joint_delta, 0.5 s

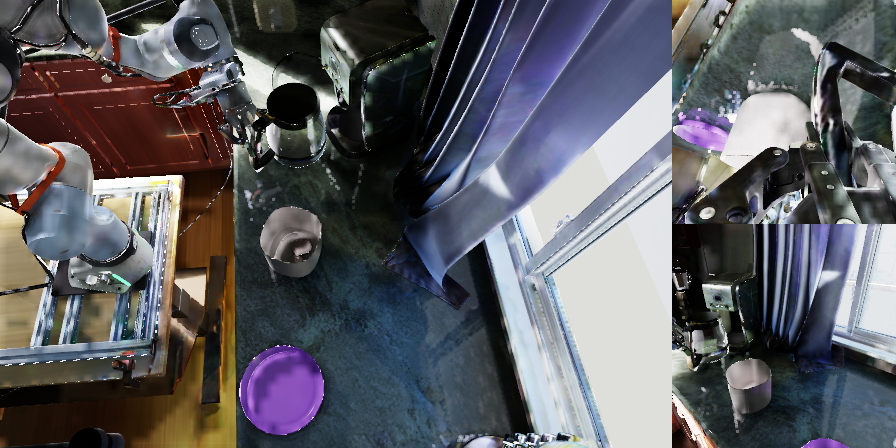R joints 8 -9 39 -139 -36 109 114, 369 182 148, 26 -62 -74, 79 57 -20, 21. Camera 520 -470 1023, 3 44 -89, 100 -7 0

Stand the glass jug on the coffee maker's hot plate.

R501546515521467493541479
